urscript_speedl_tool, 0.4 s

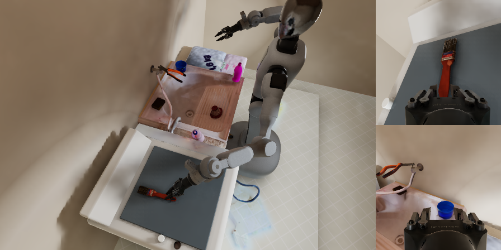R 218 973 1425, -89 42 -18, -20 0 98, 49. L -107 1087 287, -73 63 -28, 8 48 87, 28. Camera 1261, 0 84 55, 100 0 0

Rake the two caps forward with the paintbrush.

speedl(in_tool([0.000, 0.000, 0.000, 0.00, 0.00, 0.00]), a=5) # right
rq_move(130) # right
speedl(in_tool([0.016, -0.009, -0.047, -0.02, -0.01, -0.01]), a=5) # left
rq_move(149) # left
